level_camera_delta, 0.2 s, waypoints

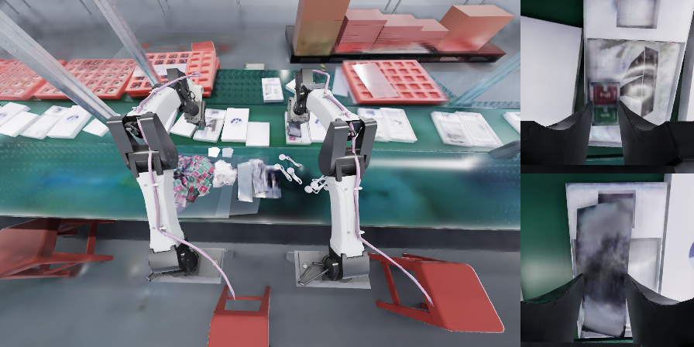R 170 527 549, 5 81 58, 100 -2 -6, 48. L -293 532 543, 4 85 53, 99 2 -10, 30. Camera 571, 0 90 45, 100 0 0

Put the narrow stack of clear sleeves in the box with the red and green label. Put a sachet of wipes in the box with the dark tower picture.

R496508499498498502513 L510512504499505497514
